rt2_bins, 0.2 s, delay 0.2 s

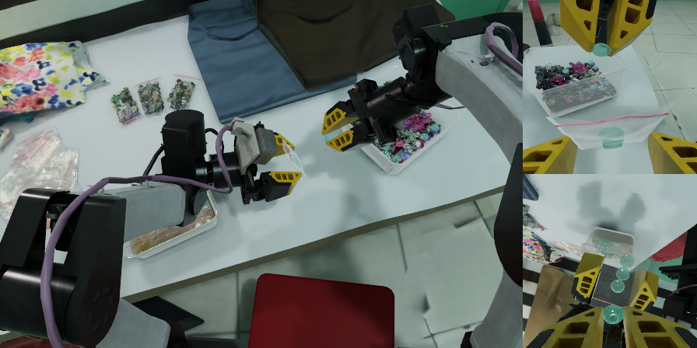R 334 -23 167, -13 79 -60, -88 -37 -30, 13. L 310 43 123, 25 -94 -25, -96 -26 2, 48. Camera -4 -2 745, 42 13 -90, 5 -99 -12

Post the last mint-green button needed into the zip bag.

0 124 138 130 134 150 123 228 128 128 128 128 128 128 136
